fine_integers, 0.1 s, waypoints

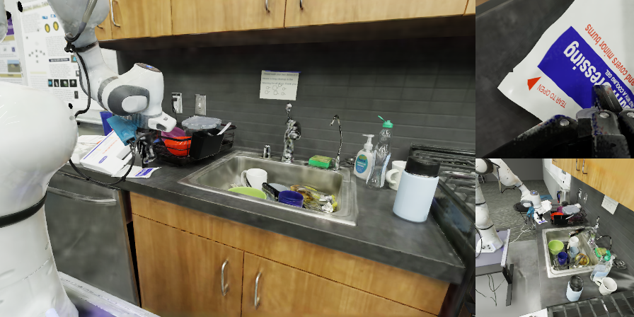R 485 181 185, 16 29 -94, 45 83 33, 0. Camera -143 -394 465, 90 32 -30, 34 -94 3
48454,18056,18508,7411,29238,4999,0

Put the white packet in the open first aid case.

48803,18226,16985,7211,29309,5077,15
